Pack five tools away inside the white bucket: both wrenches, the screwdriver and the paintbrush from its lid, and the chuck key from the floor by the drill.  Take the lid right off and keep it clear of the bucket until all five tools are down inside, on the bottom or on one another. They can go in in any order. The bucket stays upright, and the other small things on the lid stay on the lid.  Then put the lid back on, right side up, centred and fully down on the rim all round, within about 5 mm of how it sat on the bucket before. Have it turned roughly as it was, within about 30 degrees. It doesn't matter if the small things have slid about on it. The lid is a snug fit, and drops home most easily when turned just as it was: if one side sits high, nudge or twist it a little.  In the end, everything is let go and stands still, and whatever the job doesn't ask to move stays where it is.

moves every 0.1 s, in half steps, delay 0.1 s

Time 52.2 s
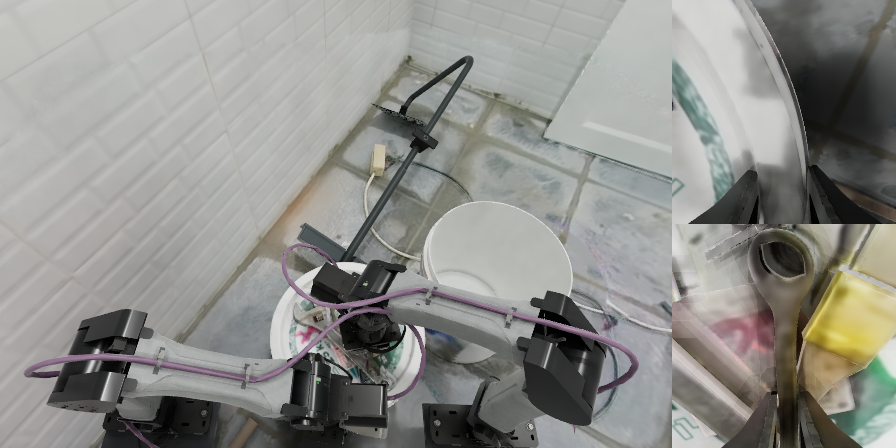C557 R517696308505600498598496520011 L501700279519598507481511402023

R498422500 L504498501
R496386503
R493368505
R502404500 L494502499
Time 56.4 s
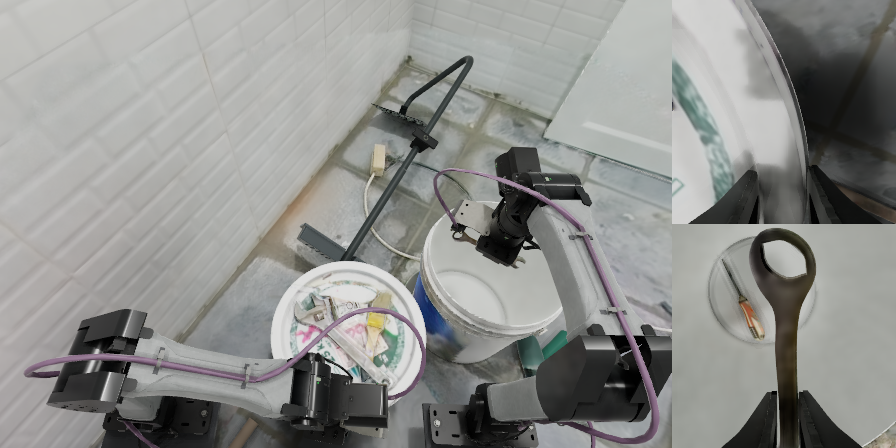C557 R579670348512597521551476583011 L502700279519598508481512403023

R563508574509456495490
R556530569509458495490
R552546565510462497490
R532570552508468499490
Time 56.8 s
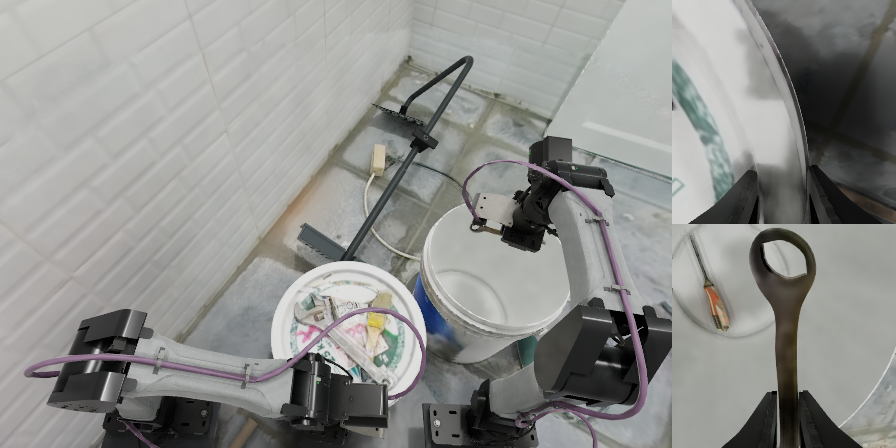C557 R591671357511596527533471590011 L502700279519598508481512403023

R518592540504476499490
R504608528502484502491
R500608526503490504490
R500606526507494503491
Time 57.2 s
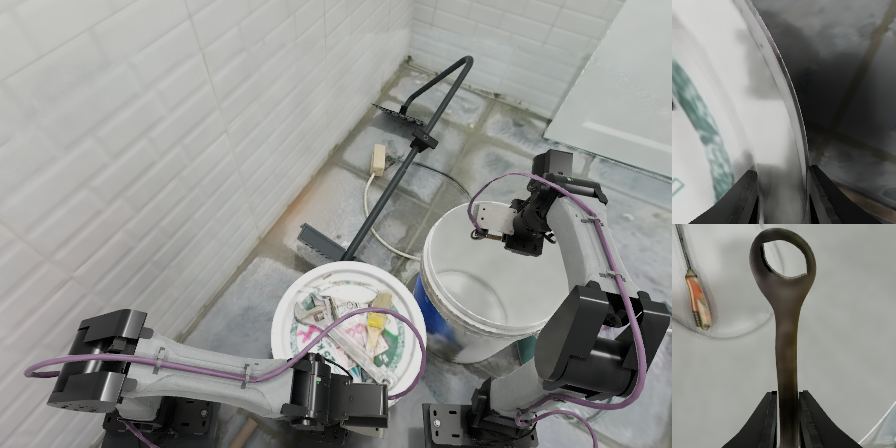C557 R594682358509596527526472592011 L502700279519598508481512403023

R502602526507498503490
R501604524506498501491
R501604524506500501490
R501604522506500501490
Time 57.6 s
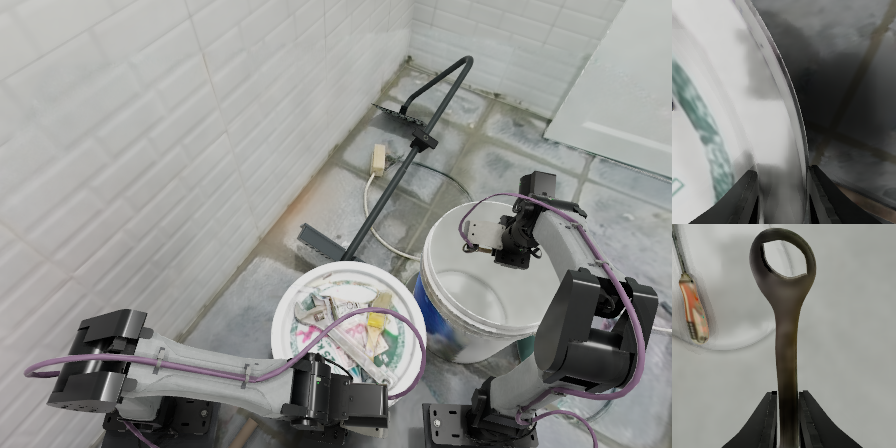C557 R593699359509596527524472593011 L502700279519598508481512403023

R501604520506500501490
R501604518508500501490
R501604518508500501491
R500604516506500501490
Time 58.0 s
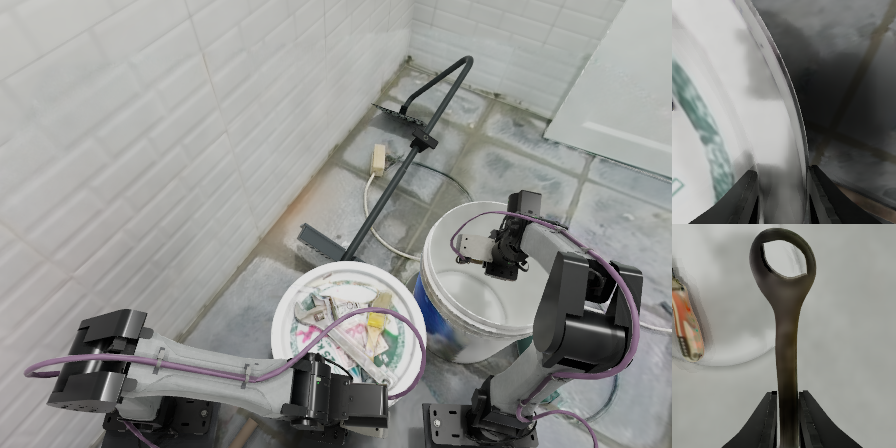C557 R594712359509596527524472593011 L502700279519598508481512403023

R500602516506500501490
R500602514508500501491
R499602510506500501491
R499602510506500501491
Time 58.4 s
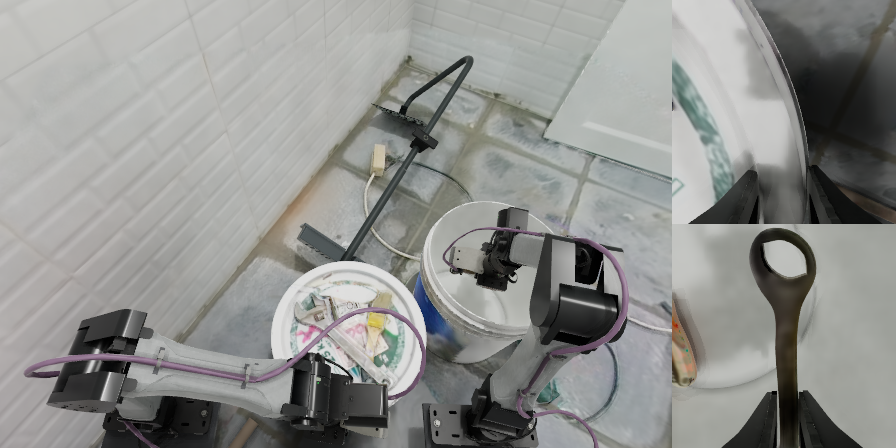C557 R594728360509596527524472593010 L502700279519598508481512403023

R499602510506500501491
R499602506506500501491
R497602505506500501491
R496574503506500501491
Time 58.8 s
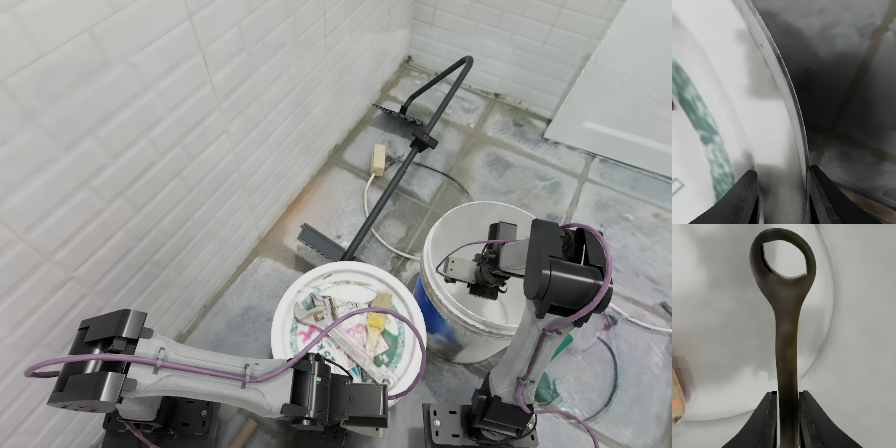C557 R594741361509596527524472593010 L502700279519598508481512403023

R496568501506500501491
R496562501506500501491
R495568497
R495556491
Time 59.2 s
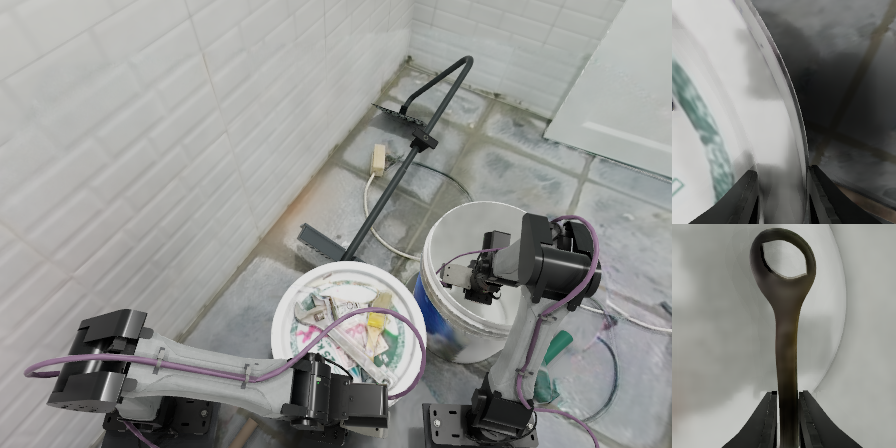C557 R594750362509595529524470592010 L502700279519598508481512403023

R495546493
R495540497
R495544495
R495544491
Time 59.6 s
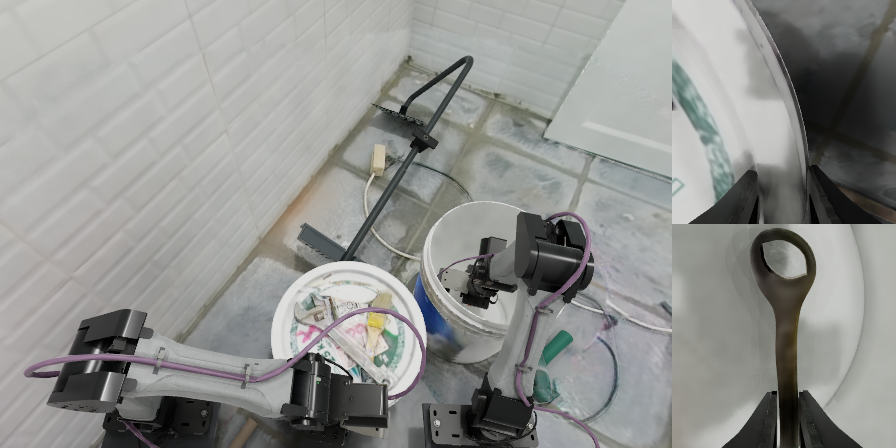C557 R594755361509595529524469592010 L502700279519598508481512403024

R495538495
R496534499
R496534499
R495536495
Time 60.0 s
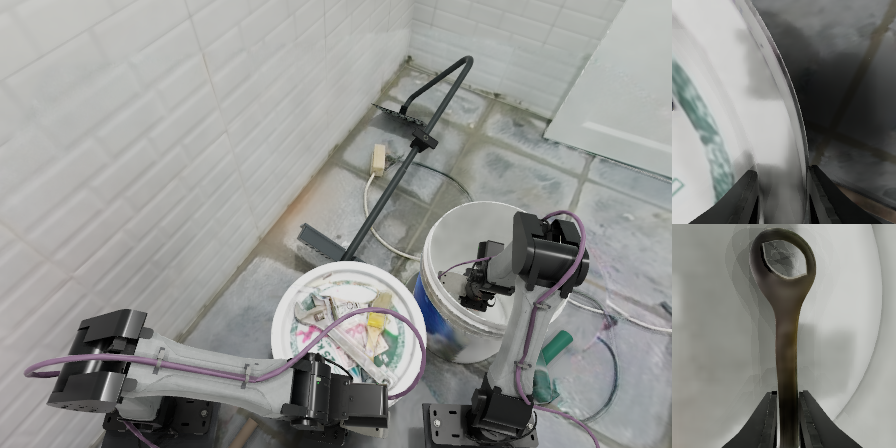C557 R594759362509595529524469592010 L502700279519598508481512403024

R495532491
R495526491
R495520491
R495518493
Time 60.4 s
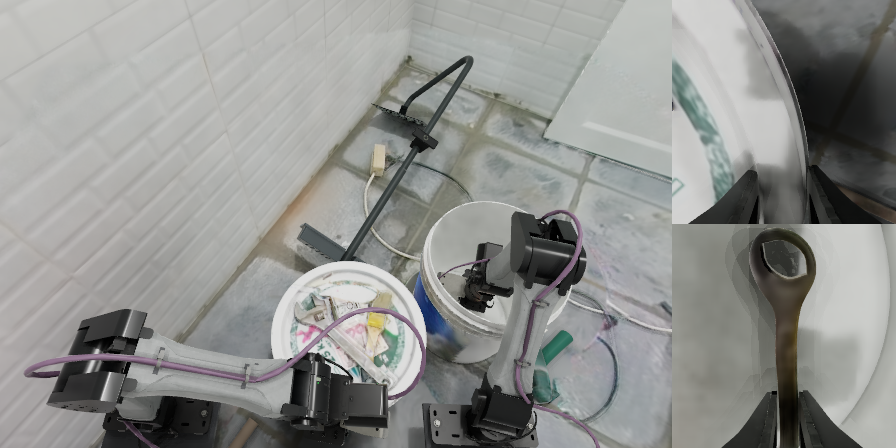C557 R594760362509595530524469592010 L502700279519598508481512403024

R495520491
R494518489
R495512493
R497504494
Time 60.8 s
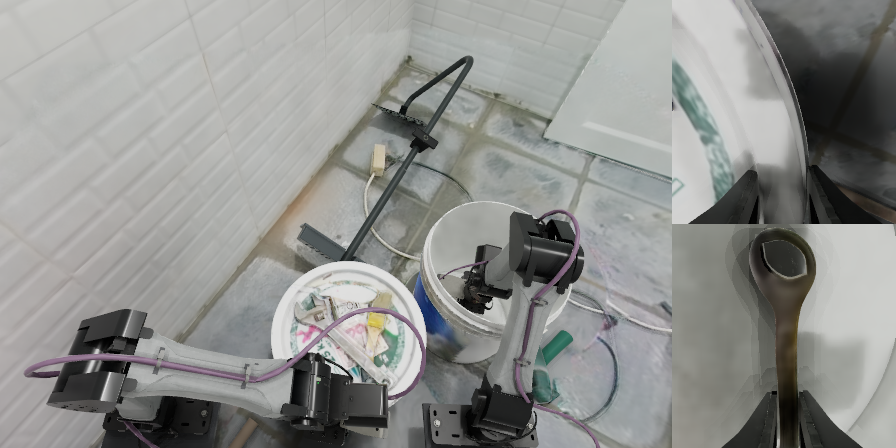C557 R594762361509595530524469592010 L502700279519598508481512403024

R497502496
R497502494
R497502492
R497502492
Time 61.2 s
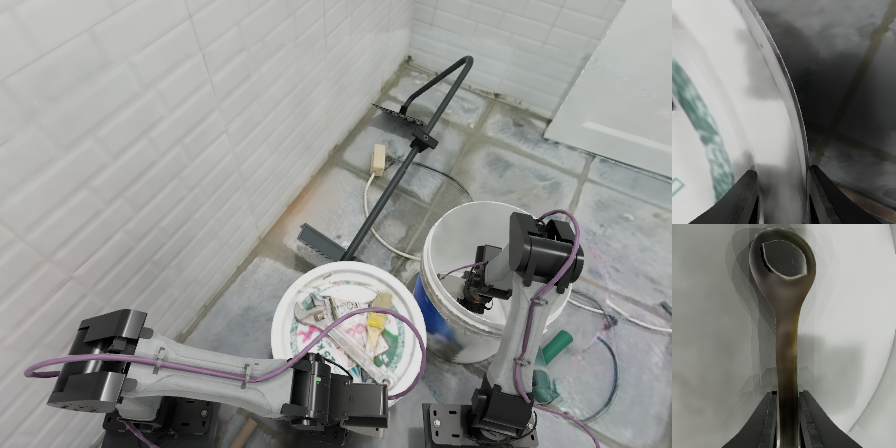C557 R594762361508595530524468592010 L502700279519598508481512403024

R499502494
hold
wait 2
R500500498500500500514
R500500498498500500513
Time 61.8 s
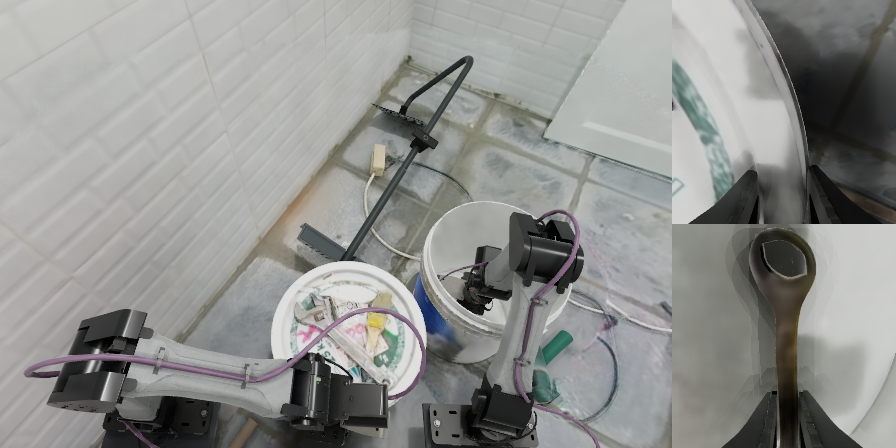C557 R594762361508595530524469592011 L502700279519598508481512403024

R500500498498500500511
hold
hold
hold
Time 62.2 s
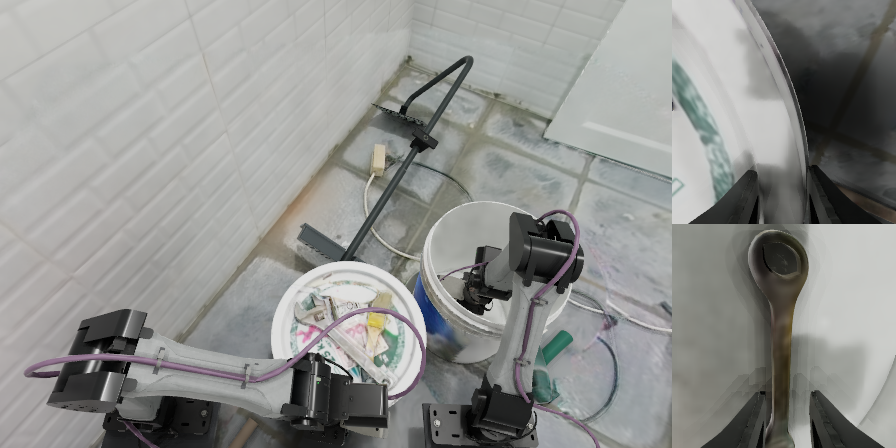C557 R594762361508595530524469592022 L502700279519598508481512403024

R500472500
R500442502
R501396504
R503358510
R503344508
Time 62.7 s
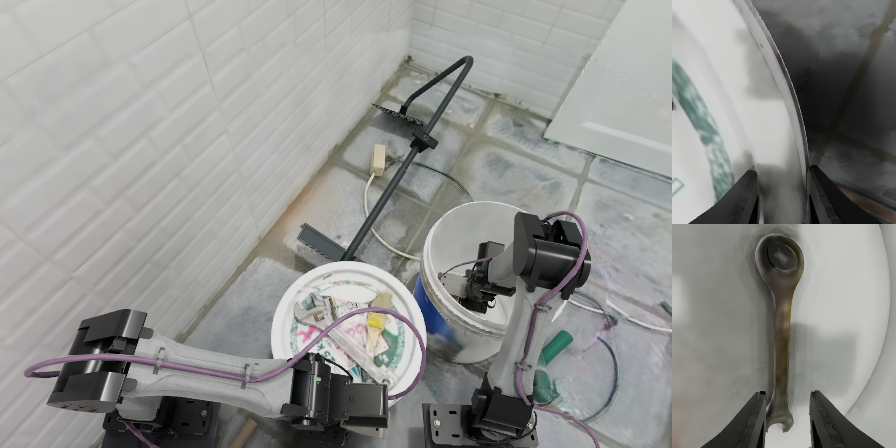C557 R594751361508595530524469592022 L502700279519598508481512403024

R499348496
R495358482492500503500
R495360480490500503500
R498356484492500503500
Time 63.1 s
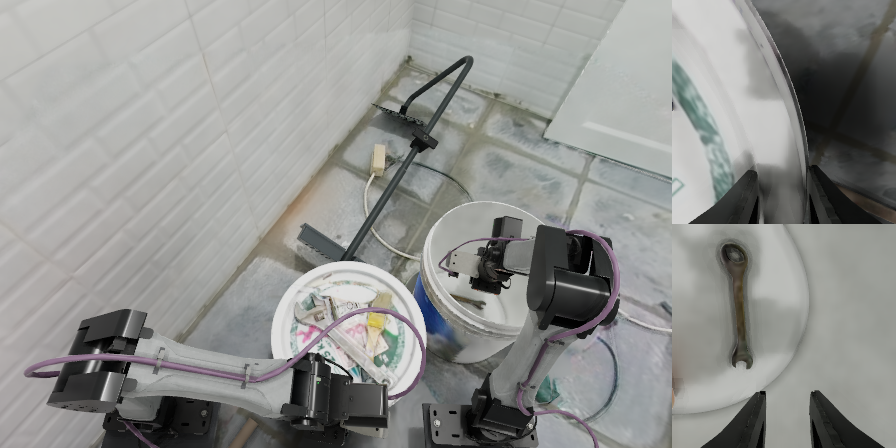C557 R594730363509594532524467591022 L502700279519598508481512403024

R498350486492502503500
R495350482490504503500
R495350480488506504500
R493352477488508504500
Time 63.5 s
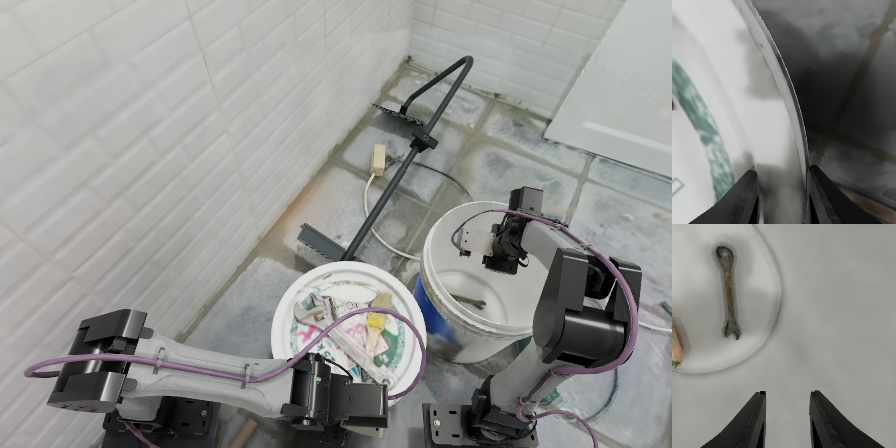C557 R595703364508594532525467591022 L502700279519598508481512403024

R492352473488510504500
R479354463486512504500
R465356452484516504500
R445390441484518504500
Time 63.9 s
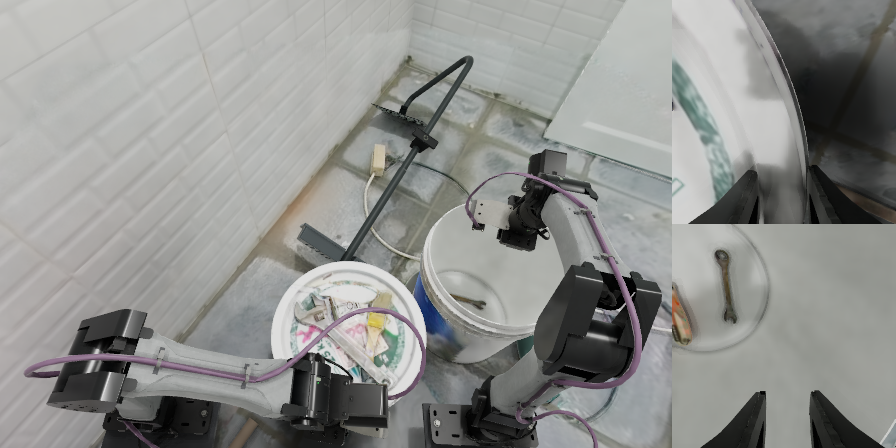C557 R594683365508595530529469591022 L502700279519598508481512403024

R432424431484518502500
R426464424484518502500
R430478431488520500500
R431488439492520499500
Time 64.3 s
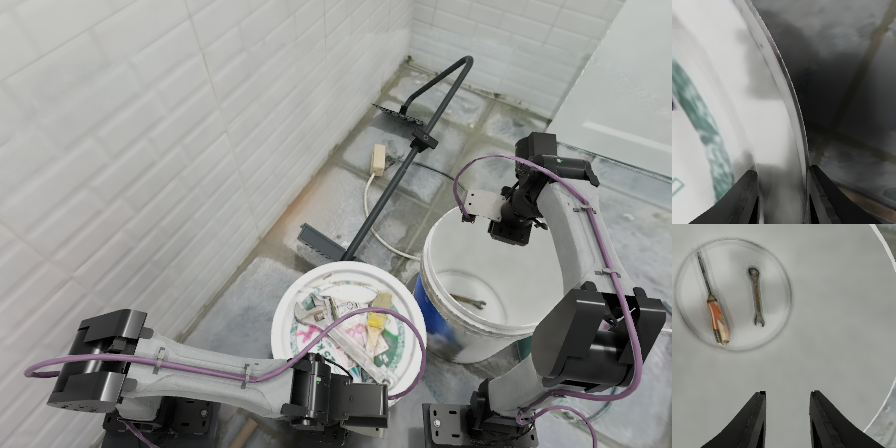C557 R583673358506597523533476591022 L502700279519598508481512403024

R433498439494522499500
R433504443494522499506
R436504445496522499506
R436502448498522498500
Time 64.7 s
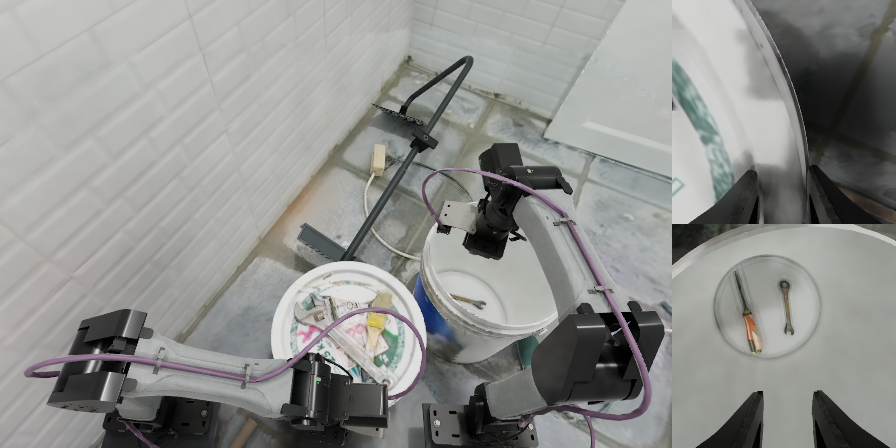C557 R568674349506598517539482590027 L502700279519598508481512403024

R438502448498522498500
R438502450498524498500
R438502450498524498500
R438504450498524498500
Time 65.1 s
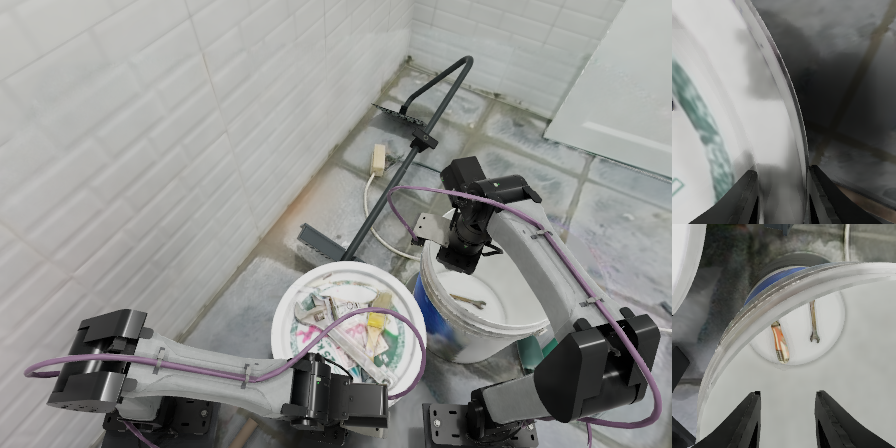C557 R556676342506599513544486589027 L502700279519598508481512403024

R438504450500524498500
R438504450500524498505
R439502452500524500505
R441502452500524500500
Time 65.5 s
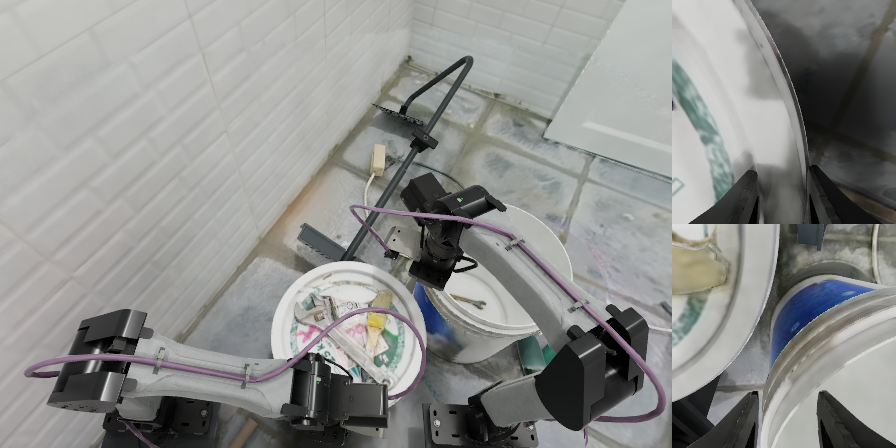C557 R544678334506599510549489586032 L502700279519598508481512403024

R441506454498524500500
R439510452496524499500
R437514452496524499500
R433514455494522499500
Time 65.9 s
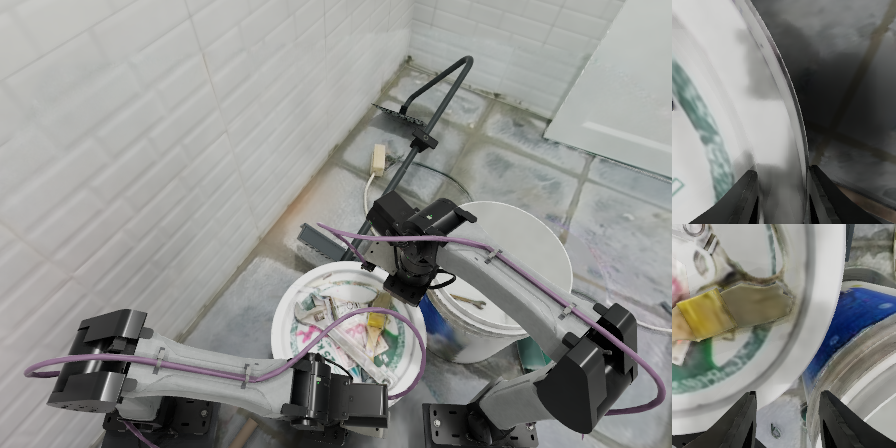C557 R533679327507600507555490583032 L502700279519598508481512403024

R431510457496522501500
R428506460496522503505
R424502460499522504505
R428500464499522504500
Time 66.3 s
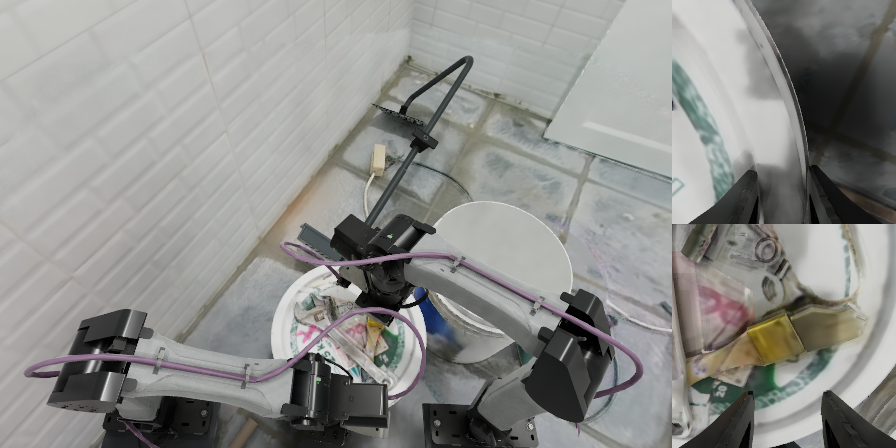C557 R523682320508600503559493580035 L502700279519598508481512403024

R437500469499520504500
R446498477501518504500
R464494487503514504500
R468494490503512504500
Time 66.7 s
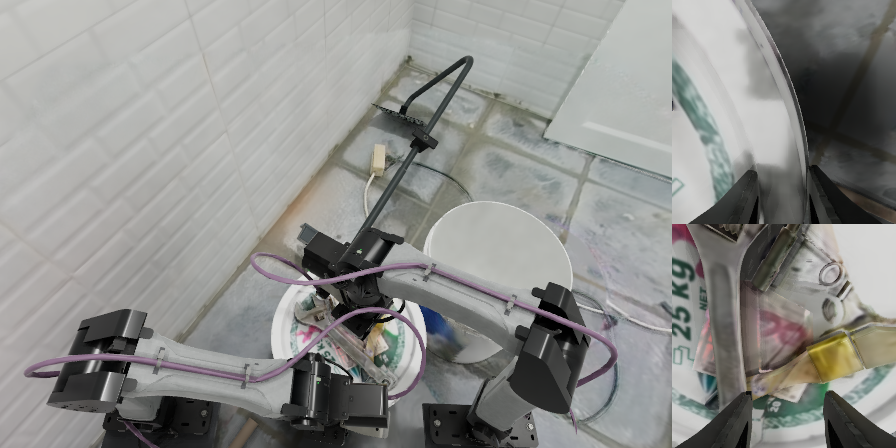C557 R513684314508600500565495576036 L502700279519598508481512403024

R471494492503510504500
R469494492503508504500
R471494492503506504500
R473494494503506504500
